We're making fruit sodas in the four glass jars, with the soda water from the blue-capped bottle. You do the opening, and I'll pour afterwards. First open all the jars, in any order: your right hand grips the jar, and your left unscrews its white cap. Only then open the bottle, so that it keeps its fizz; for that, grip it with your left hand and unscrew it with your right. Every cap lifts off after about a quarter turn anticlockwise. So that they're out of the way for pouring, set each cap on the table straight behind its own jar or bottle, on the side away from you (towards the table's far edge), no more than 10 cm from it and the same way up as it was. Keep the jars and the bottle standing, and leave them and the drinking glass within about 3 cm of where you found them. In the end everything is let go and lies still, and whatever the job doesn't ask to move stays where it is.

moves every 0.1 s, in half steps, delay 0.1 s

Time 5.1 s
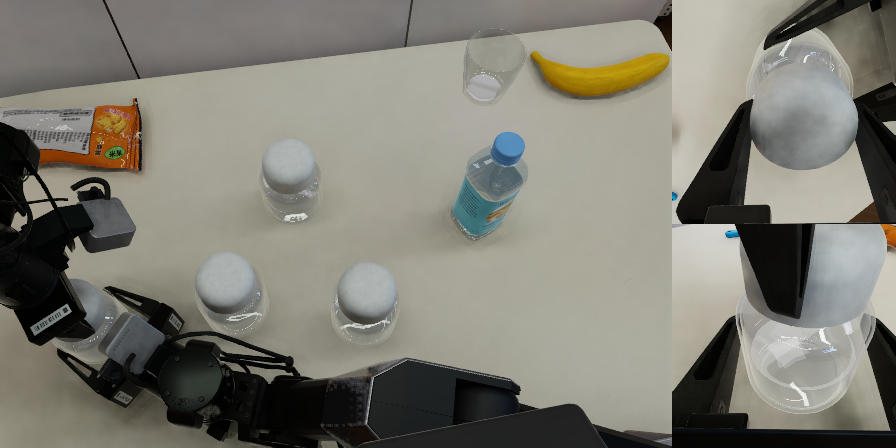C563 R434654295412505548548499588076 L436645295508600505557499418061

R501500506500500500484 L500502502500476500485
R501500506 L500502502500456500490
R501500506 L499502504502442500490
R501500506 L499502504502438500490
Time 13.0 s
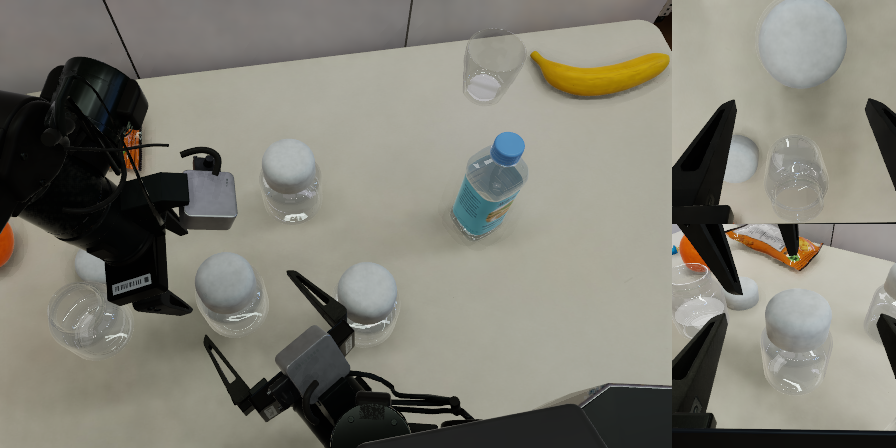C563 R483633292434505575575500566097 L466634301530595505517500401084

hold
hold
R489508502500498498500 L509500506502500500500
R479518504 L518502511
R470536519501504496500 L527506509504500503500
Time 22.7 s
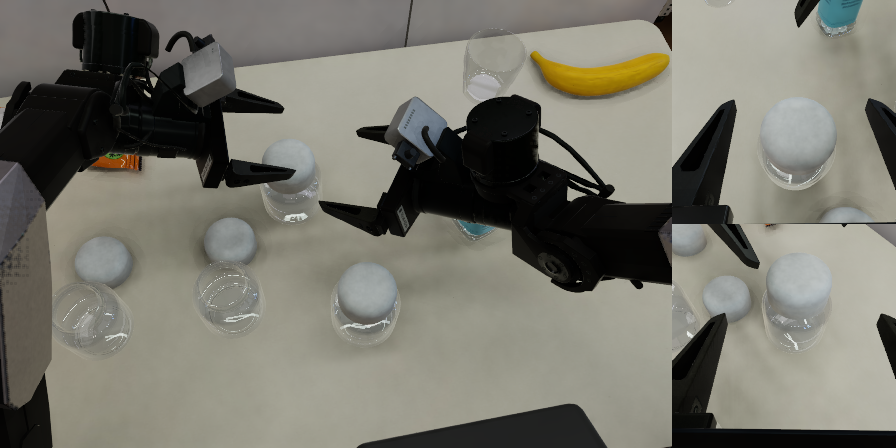C563 R505633331414532540542500591097 L490631339589541518520499402084

hold
R489506504504504503500 L500498500500502500500
R480512507505506505500 L500498500498504500500
R463534515506508511500 L502502498498510502500
R448554519507508516500 L502510498498514502500
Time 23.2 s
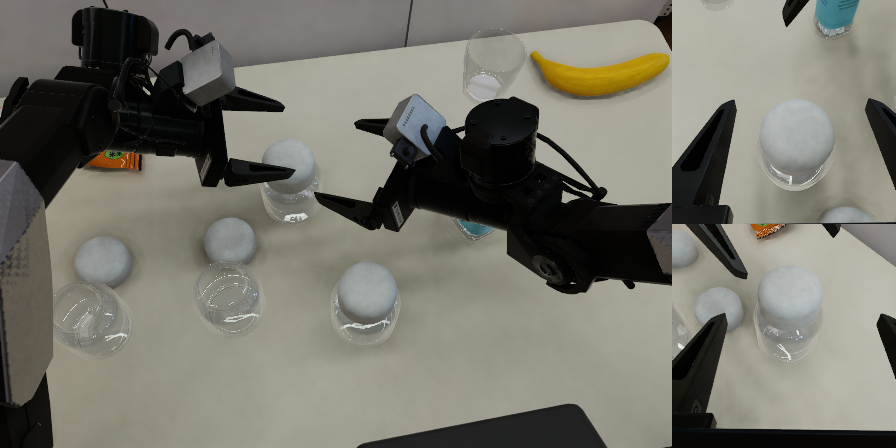C563 R503632333414527544545498589097 L490630338590541516517501402084

R444582518507502518500 L510532502498516500500
R449596511507494520500 L515552507500518498500
R457592512505492517500 L513566504496514499500
R461582511504490513500 L509568504492508501500
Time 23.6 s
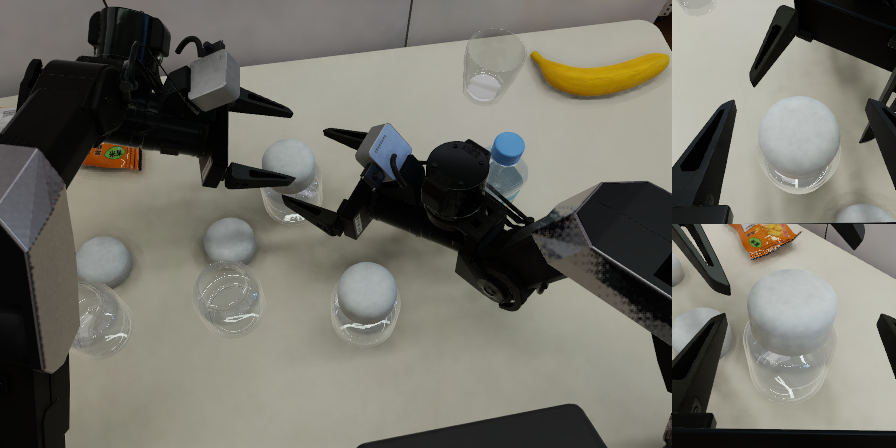C563 R494644338412511546546498589097 L491635339591541507506503400084

R468554506502492509500 L506550499494506499500
R477534504501494506500 L507534497496506499500
R486514499499496504462 L504518499498502500461
R492504499502498502462 L504508499498500500461
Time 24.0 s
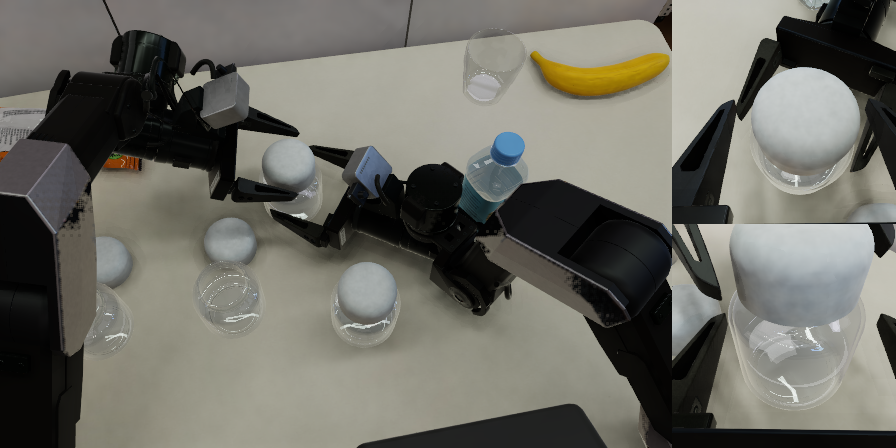C563 R489654340410506542542499591084 L491644339591541503503501400072

R495500495500500502475 L505502497498502500474
R496500497500500502484 L505500495498502500485
R496500497500500500484 L507500497498498500485
R496500497500500500484 L507500497498494500485
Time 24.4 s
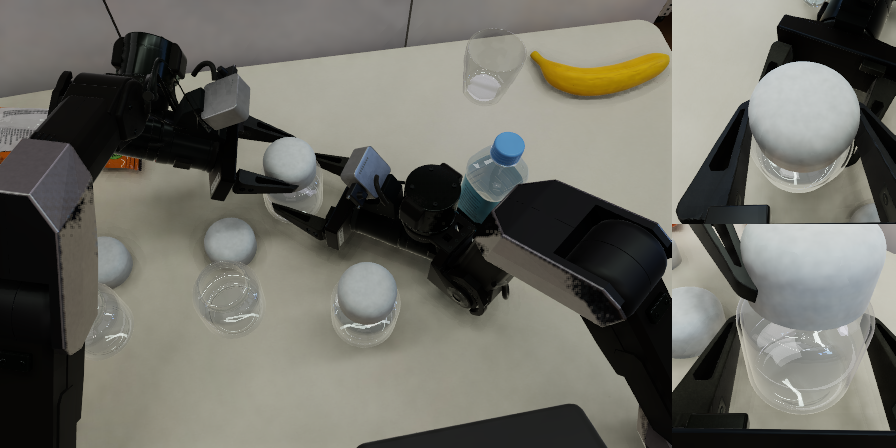C563 R489654340409505542542500591076 L491644339591541503503501400061

R496500497 L505500497498484500490
R496500497 L505496497498478500490
R495500495 L503496494500470500490
R497500495 L503496494502464500490
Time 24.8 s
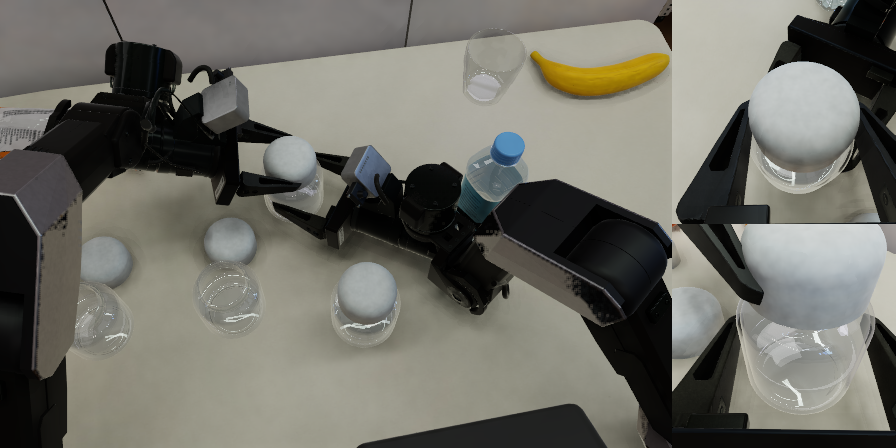C563 R489654340409505542542500591076 L491644340590540514516500401061

R495500495 L501494496502454502490
R495502495 L501494496502448502490
R495500495 L499494496502442500490
R497502495 L499494496502440500490
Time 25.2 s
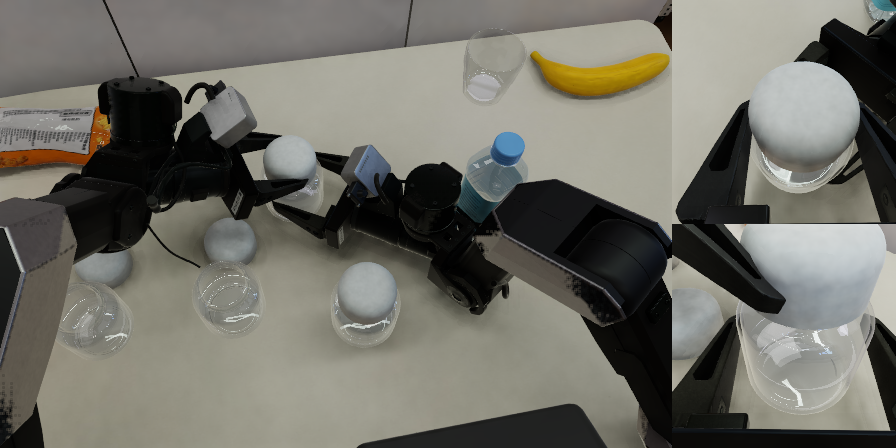C563 R489654340410505542542500591076 L491644340580541543548499412061

R497502495 L499494496502442500490
R497500495 L501494496502444500490
R497500495 L501496496502442500490
R497500495 L501496496500442500490
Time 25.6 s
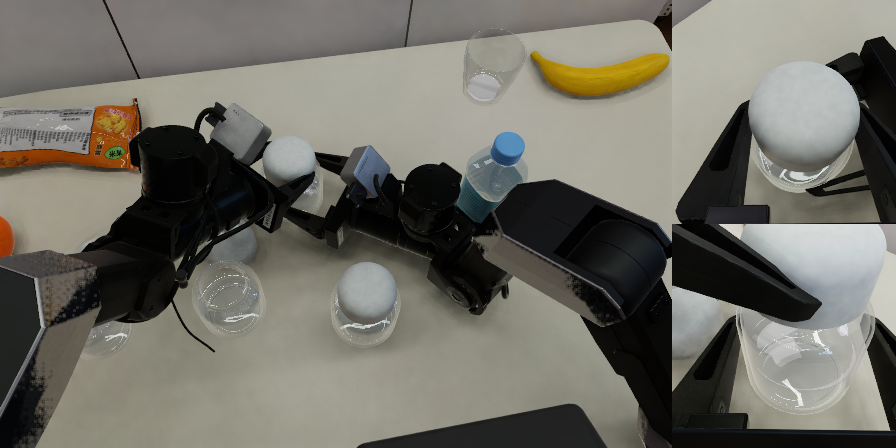C563 R489654340409505542542500591076 L491644341555541573580500440061

R497500495 L501496496500444500490
L500496498502446500490
L502498498502458500490
L502500498500470500490
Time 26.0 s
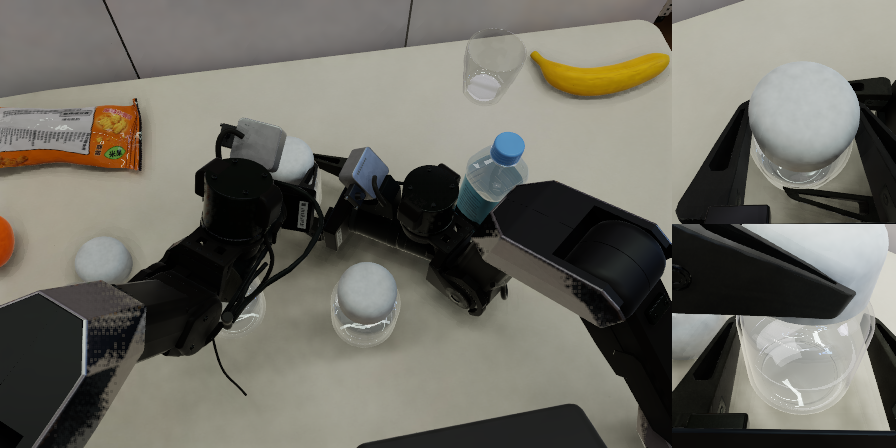C563 R488654339409505542542500591076 L490643340520540590598500478061

L504502499498486500490
L504498499
L502472500
L502448500
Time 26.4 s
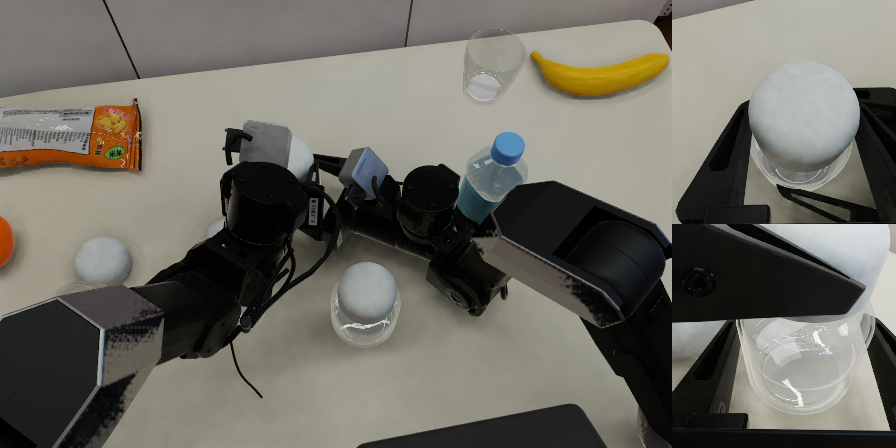C563 R488654339409505542542500591076 L490643340514541590599501485061

L502438500
L502444500
L502470500
L502486500
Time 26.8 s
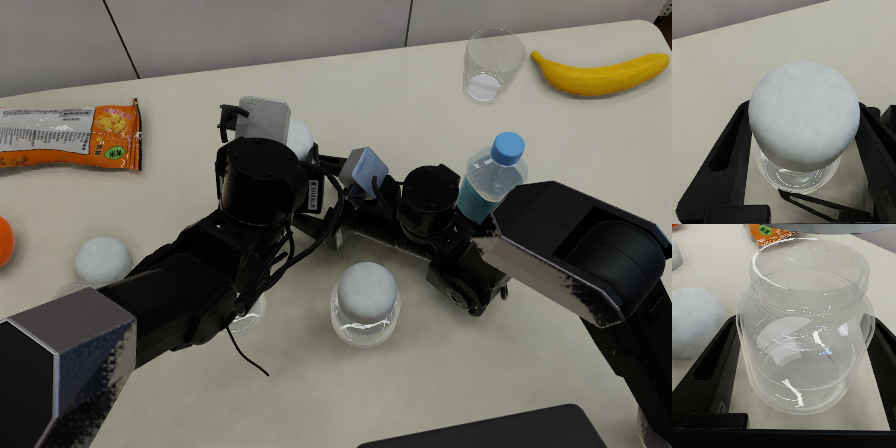C563 R488654339409505542542500591076 L490634340514541590599500485061

hold
hold
hold
R500500500500500500522 L500498510498506500490
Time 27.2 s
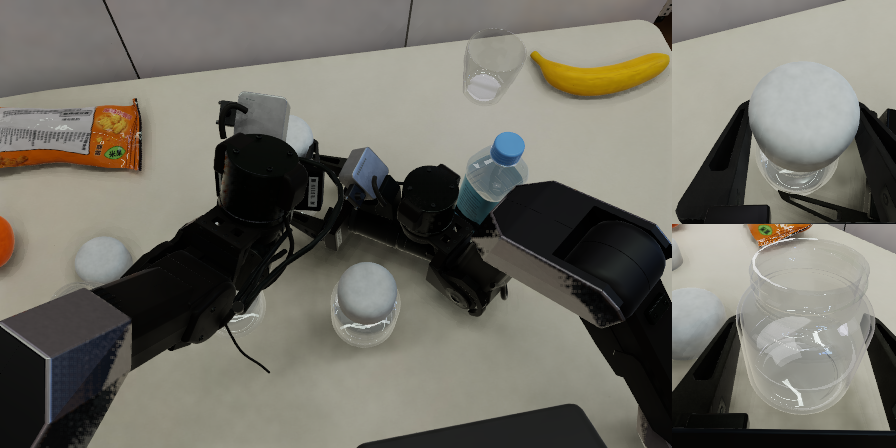C563 R488654339409505542542500591076 L490633340514541590599500485061

R500500500500500500522 L497496518496512499490
R504488499498502498517 L486494544494526501490
R507474497497504495500 L479498561491538502490
R516436489495506493500 L466506577492544501490
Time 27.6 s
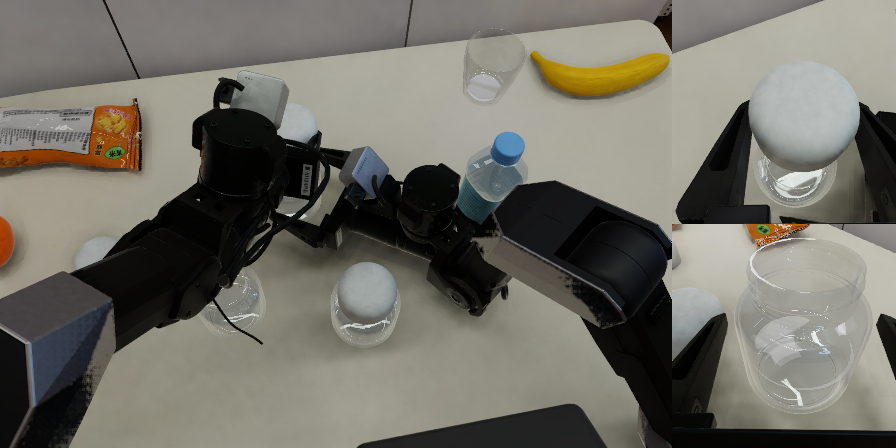C563 R489653340410507543543500590097 L490631346532544584594499465061

R524406482496508491500 L463518579492548501490
R535388464496502489500 L462538572494548501490
R542390449494494489500 L466554565494550499490
R560416426492480488500 L473576550496550499490
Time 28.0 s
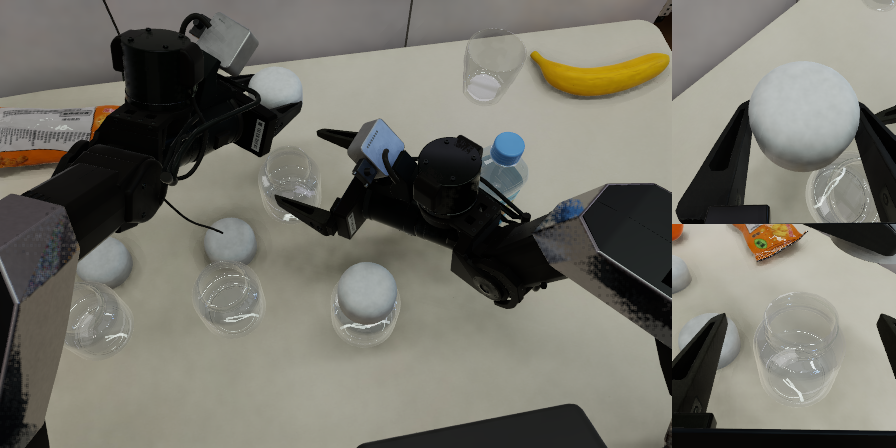C563 R495636334412517545545501589097 L486634358562545565573498432061

R573440412494468491500 L478588541498548500490
R588474406494462491500 L492604521498550498490
R594492407495460493500 L500610510499550496490
R591520415496460497500 L504602499499540496490
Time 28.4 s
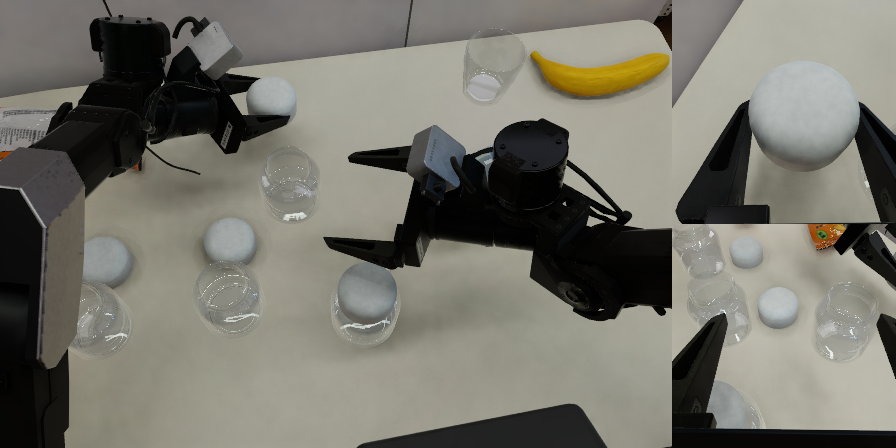C563 R507629317405523521522502598097 L485646362580543543547500412061

R585538424498460500500 L507588495499532496490
R568568449498468498500 L507560493498522498490
R554582469500474498500 L505538497498514498490
R535572486500482498500 L500520498500506498514
